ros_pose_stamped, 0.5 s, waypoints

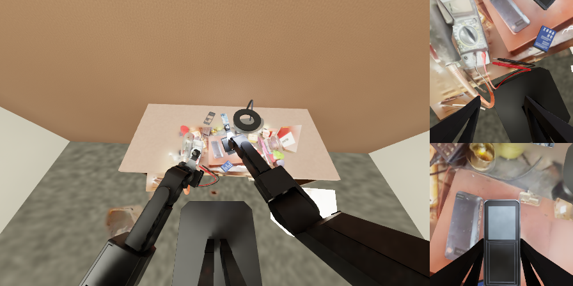R 571 -63 47, 39 16 -91, 38 -93 0, 49. L 380 114 128, 38 -18 -91, -43 -90 0, 61. Base. Camera 217 25 683, 50 -1 -87, 0 -100 1
right_pose: {position: {x: 0.5707, y: -0.0630, z: 0.0466}, orientation: {x: -0.958, y: -0.188, z: -0.214, w: 0.041}}
right_gripper: {position: 0.0492}
left_pose: {position: {x: 0.3803, y: 0.1141, z: 0.1282}, orientation: {x: 0.953, y: -0.215, z: 0.211, w: 0.045}}
left_gripper: {position: 0.0606}
base: {forward: 0.0000, left: 0.0000, turn_left: 0.000}

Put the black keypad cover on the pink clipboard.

right_pose: {position: {x: 0.5729, y: -0.0745, z: 0.0450}, orientation: {x: -0.954, y: -0.195, z: -0.225, w: 0.044}}
right_gripper: {position: 0.0428}
left_pose: {position: {x: 0.3802, y: 0.1142, z: 0.1281}, orientation: {x: 0.952, y: -0.215, z: 0.211, w: 0.045}}
left_gripper: {position: 0.0613}
